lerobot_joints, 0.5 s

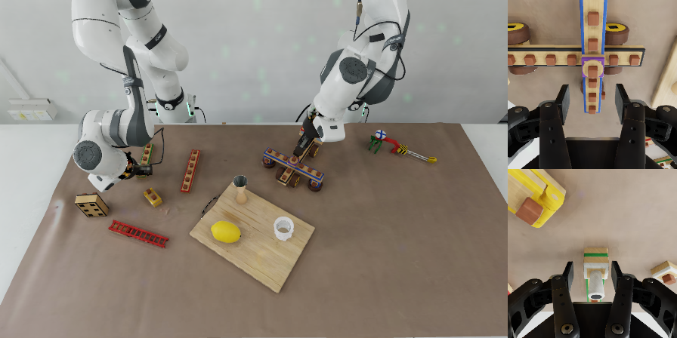R joints -23 12 19 -122 -5 106 0, 429 -444 37, -47 0 -88, 0 -100 -1, 50. L joints -55 -6 21 -126 -14 121 -81, 422 113 159, -13 -22 -97, 85 -53 0, 49. Camera 1043 -50 897, -59 1 -81, 1 100 1
{"right_j1.pos": -22.6, "right_j2.pos": 12.3, "right_j3.pos": 18.6, "right_j4.pos": -122.2, "right_j5.pos": -5.2, "right_j6.pos": 106.4, "right_j7.pos": -0.2, "right_grip.pos": 57, "left_j1.pos": -54.7, "left_j2.pos": -5.6, "left_j3.pos": 21.5, "left_j4.pos": -126.4, "left_j5.pos": -14.2, "left_j6.pos": 120.9, "left_j7.pos": -80.7, "left_grip.pos": 56}

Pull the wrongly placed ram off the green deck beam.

{"right_j1.pos": -22.7, "right_j2.pos": 12.4, "right_j3.pos": 18.4, "right_j4.pos": -123.2, "right_j5.pos": -5.4, "right_j6.pos": 107.3, "right_j7.pos": -0.2, "right_grip.pos": 53, "left_j1.pos": -54.7, "left_j2.pos": -5.6, "left_j3.pos": 21.5, "left_j4.pos": -126.4, "left_j5.pos": -14.2, "left_j6.pos": 120.9, "left_j7.pos": -80.7, "left_grip.pos": 56}
